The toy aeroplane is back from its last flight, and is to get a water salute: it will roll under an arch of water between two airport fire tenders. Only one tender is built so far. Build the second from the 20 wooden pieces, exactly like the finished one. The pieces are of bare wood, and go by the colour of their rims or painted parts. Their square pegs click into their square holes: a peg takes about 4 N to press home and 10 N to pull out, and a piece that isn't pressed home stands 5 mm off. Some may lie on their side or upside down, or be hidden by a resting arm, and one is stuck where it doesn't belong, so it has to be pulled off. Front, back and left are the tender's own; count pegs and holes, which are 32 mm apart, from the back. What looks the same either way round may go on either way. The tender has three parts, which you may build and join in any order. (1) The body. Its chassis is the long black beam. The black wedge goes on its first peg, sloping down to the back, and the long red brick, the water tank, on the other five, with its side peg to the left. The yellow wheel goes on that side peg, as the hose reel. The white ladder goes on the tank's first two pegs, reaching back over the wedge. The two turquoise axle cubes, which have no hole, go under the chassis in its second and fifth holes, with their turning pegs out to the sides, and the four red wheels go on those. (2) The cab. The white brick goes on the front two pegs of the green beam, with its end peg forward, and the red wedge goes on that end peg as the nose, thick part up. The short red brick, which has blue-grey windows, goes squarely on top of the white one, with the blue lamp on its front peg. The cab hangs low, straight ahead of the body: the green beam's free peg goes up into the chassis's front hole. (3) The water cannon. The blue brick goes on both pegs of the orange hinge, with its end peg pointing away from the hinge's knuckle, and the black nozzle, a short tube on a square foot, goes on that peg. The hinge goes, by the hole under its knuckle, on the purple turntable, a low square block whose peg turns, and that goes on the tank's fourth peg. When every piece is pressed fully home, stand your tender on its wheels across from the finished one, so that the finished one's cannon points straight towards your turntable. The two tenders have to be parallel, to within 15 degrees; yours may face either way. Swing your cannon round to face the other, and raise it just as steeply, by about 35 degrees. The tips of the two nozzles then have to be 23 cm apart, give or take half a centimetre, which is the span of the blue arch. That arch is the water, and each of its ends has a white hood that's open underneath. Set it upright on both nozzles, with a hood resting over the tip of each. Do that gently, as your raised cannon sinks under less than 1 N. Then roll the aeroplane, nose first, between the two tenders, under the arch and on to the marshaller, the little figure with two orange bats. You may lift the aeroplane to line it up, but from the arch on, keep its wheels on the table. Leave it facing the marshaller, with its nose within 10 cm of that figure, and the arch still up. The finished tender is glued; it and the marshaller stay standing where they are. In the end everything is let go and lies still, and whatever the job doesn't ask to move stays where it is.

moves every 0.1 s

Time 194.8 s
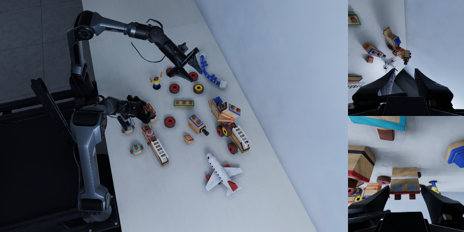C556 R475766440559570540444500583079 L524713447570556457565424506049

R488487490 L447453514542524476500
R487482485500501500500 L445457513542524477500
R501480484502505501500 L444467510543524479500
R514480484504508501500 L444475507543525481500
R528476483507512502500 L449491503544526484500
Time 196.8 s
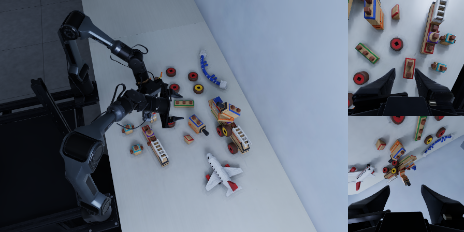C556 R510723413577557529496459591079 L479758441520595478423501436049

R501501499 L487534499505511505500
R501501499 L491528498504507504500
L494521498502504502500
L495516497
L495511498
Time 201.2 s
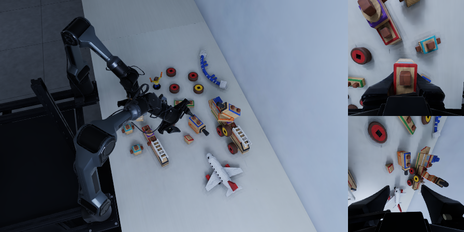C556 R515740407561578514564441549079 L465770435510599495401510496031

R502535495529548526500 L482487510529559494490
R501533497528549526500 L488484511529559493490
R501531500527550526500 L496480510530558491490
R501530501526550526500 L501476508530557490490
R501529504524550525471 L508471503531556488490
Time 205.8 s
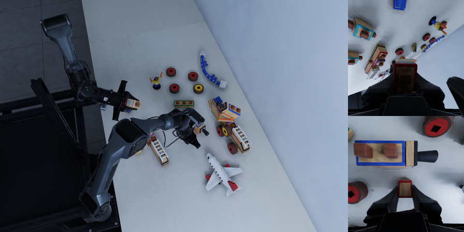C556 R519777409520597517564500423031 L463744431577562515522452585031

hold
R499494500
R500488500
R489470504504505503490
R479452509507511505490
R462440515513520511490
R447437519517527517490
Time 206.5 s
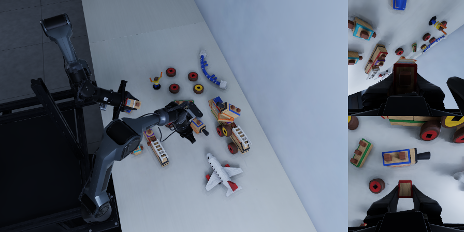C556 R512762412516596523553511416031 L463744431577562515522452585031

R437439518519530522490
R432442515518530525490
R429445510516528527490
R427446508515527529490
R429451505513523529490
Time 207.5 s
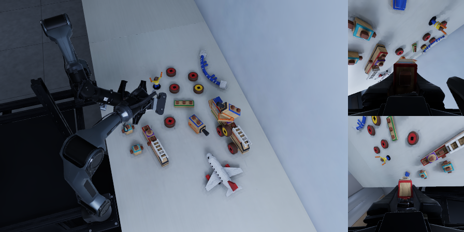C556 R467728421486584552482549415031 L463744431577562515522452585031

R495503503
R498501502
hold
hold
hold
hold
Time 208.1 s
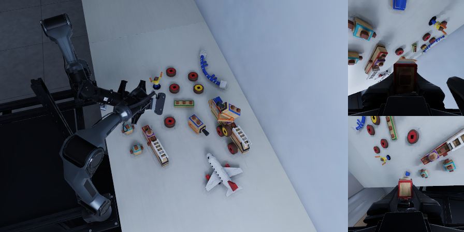C556 R467728422486584553480550415031 L463744431577562515522452585031

hold
hold
hold
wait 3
R499502501501500500490
R498504503502499500490
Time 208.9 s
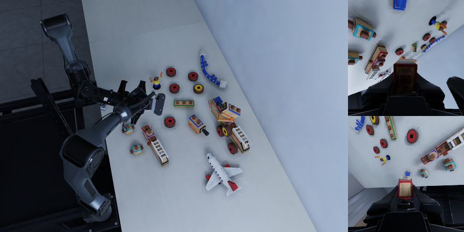C556 R466729422486584553479549416031 L463744431577562515522452585031

R498504503
R498503503
R499503503
R499504503
R499504502
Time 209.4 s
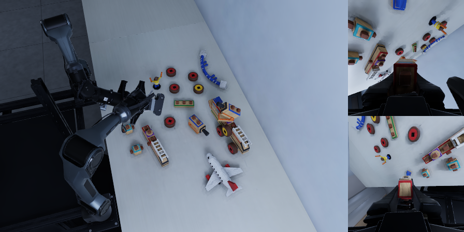C556 R465730423486583554479551417031 L463744431577562515522452585031

R500504501
R500503500
R500503500
R500503500
R500503500
R500503500
R500502500
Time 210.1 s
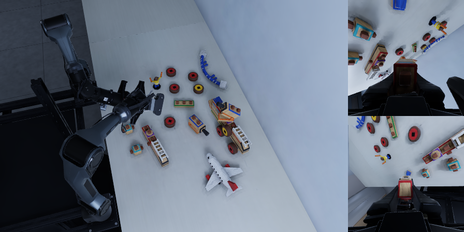C556 R465730423486583554480551417031 L463744431577562515522452585031

R500502500
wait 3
R501499499
R502497498
R502498498
R502498498
R502499498
R502499498
R501499498
R500498498
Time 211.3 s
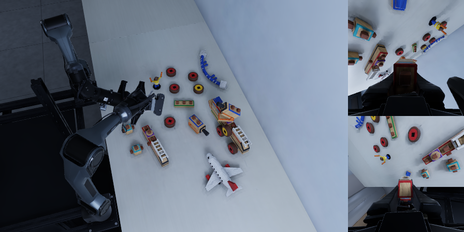C556 R466731423485583554481551416031 L463744431577562515522452585031

R499498499
R499499500
R499500500
R498500500
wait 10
R496504502500500501490 L501498498500501499490
R492509504499499501490 L501497495
R489512503498498502490 L503493492498503498490
R487513501496497503490 L504490489498504497490
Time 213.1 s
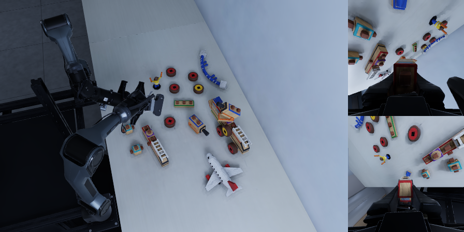C556 R465732424486583554480551417031 L463744430577562515522452585031

R486514500496497504490 L505489487497504496490
R485514499496497504490 L505487486497505496490
R486513499496497504490 L505487487497504496490
R486512499496497504490 L505488487497504496490
R486512499496497504490 L505488487496504496490
R486512499496497504490 L505487487496504496490
R486512499496497504490 L505488487497504496490
R486512499496497504490 L505488487497504496490
R492507498497498502490 L503493494498502498490
R499500497499499501490 L501499500500500500490
R501497497500499501490 L499502502500499501490
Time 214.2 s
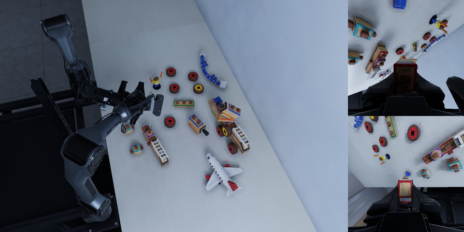C556 R465732424485583554480551416031 L463743430578562514523452585031

R504494497500499500490 L498505505501498502490
R503495498 L498505505500497502490
R502496498 L498505505
R501497499 L498505506
R501497499 L498506506
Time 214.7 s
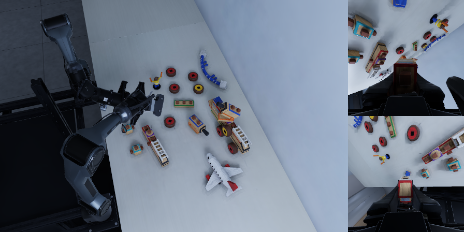C556 R465732423485583554480551416031 L463743430578561514523452585031

R501497499 L497506506
R501497499 L497505505
R501497499 L497505505
R501498500 L497505505
R501498500 L497505505
R501498500 L497505505
R501498501 L498504504
R501498501 L498504504
R502498501 L498504504
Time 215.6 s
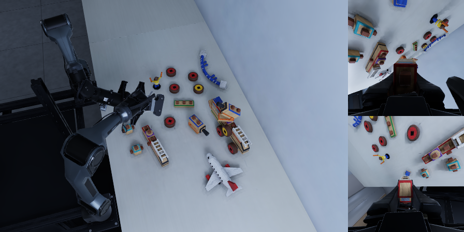C556 R465732423484583553480550416031 L463743429578561514522452585031

R501498500 L498503503
L499503503
L499503503
L499503503
L499502503
L499502503
L499502503
L499502502
L499502502
L499502502
L499502502
L499501502
hold
R500501500
R499502500500500501490
R499502500499500501516
R499502500499500500516
R499502500499501501510
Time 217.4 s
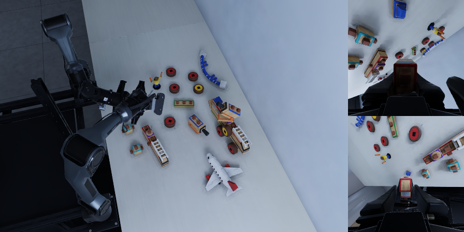C556 R466730423484583554482552416045 L461746433575564518521452585031

R497507500 L506492491499503497490
R496509499498501502500 L507491490499504496490
R496509499498501502500 L507491490499503496490
R497509499498501502500 L505493492499503497490
R498507500 L503496494
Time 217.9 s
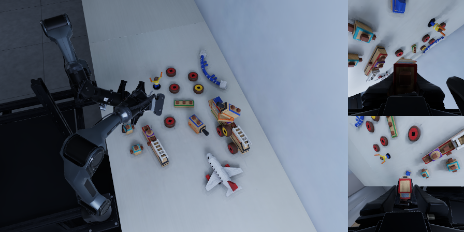C556 R465731423484583554481551416045 L462744431577562516522451585031

R499500498 L501498497
R501494495 L500499498
R505486491501498499500
R508478488502494496500
R519489499506483488500
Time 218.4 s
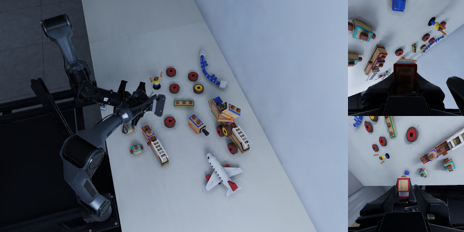C556 R467729421483583553484551416045 L462744431577562516522451584031

R527504512510473481500
R533521520512468477500
R535531524512468475500
R539535524513470473500 L503499502495495500490
R541535523513471472500 L506497505491490500490
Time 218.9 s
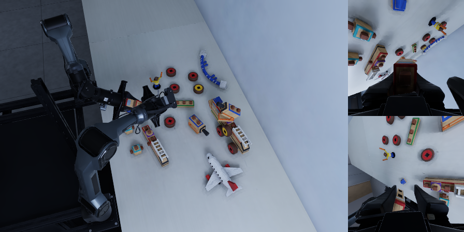C556 R479741427483580557535559427045 L463744431577562516520453586031

R543538519511472471500 L506496515488484500490
R544540515510472470500 L505496525488480500490
R543540510508474470500 L501495539487476500490
R543540507507475470500 L498492549487473499490
R538535503505479473500 L492490562488470497490
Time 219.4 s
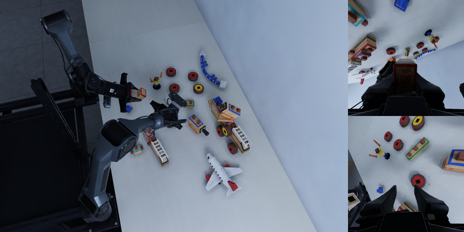C556 R494761430489579560578544456045 L465741441573564525494470595031

R534530501504482476500 L487491571489468497490
R527520500503487481500 L478493580489465496490
R521513500502490486500 L470494585488462495490
R514505501502495491500 L460497585487460494490
R510499502502498495500 L453499583486458493490
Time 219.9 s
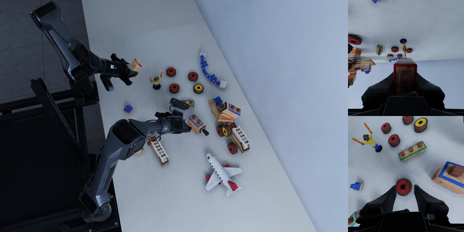C556 R501770429494580560591528471045 L457736472561564547446490583031

R507497503502500497500 L445504576483455490490
R506496502 L441508569480453487490
R506496502 L445511552476451484490
R505497502 L450513538473450481490
R505497502 L466508519471450479490
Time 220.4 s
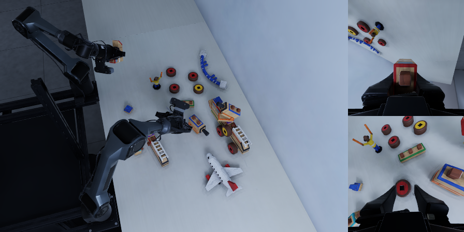C556 R502769429496579561592527471045 L438736496540569560408528529031

R504498501 L479504506470450478490
R502499500 L502497491469449478490
L520491481468449479490
L543493472468455482490
L558496466469461483490
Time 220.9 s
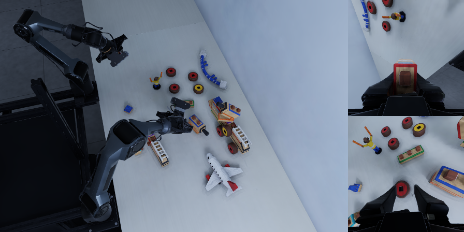C556 R503769430496579562592527471045 L445732492523584550427549452031

L569503462471467485490
L576507459473471486490
L578515458474474488490
L578519456475476489490
L577526456476477491490
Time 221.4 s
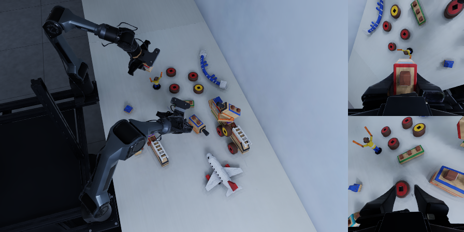C556 R503769430496579562592527471045 L473736479521593531457537418031

L575531457477477492490
L571538457478478493490
L568542456478479494490
L562547456479480495490
L558550456480480496490
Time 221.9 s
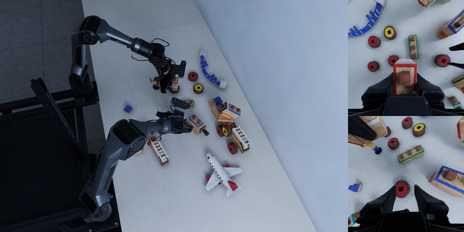C556 R503769430496579562592527471045 L504755464521597511489513401031

L543544468484484497490
L529536480489489497490
L516522490493494498490
L510512495496497497490
L507503496497498497490
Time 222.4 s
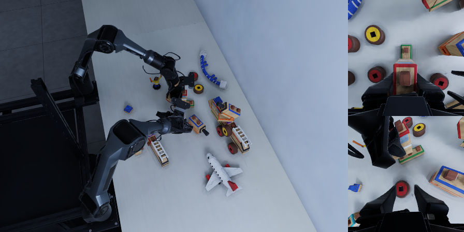C556 R503769430496579562592527471045 L512769459521598504500504400031

L506499496497499497490
L504499496497499498490
L503499496497499499490
L503499497498498499490
L503499497
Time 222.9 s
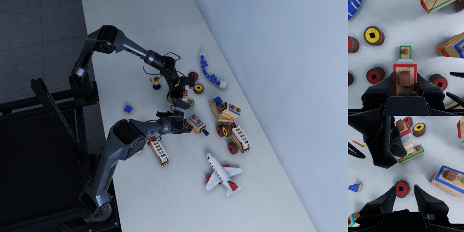C556 R503769430496579562592527471045 L512769458522598503501503400031

L503499498
L502499498
L502499498
hold
hold
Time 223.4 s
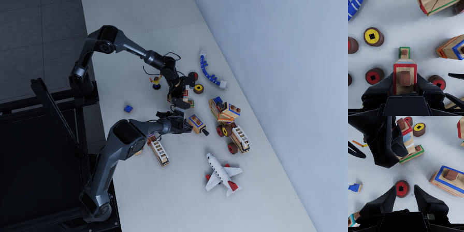C556 R503769430496579562592527471045 L513769458523597502502502400031

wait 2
L500502501499500500490
L501504503499499499490
L501505501
L499506501
L497508501
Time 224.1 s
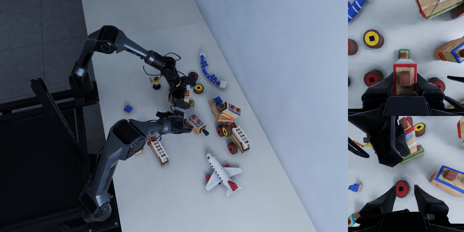C556 R503769430496579562592527471045 L515769458525597501503501400031

L495509501
L495508501
L495506501
L495505501
L495504501
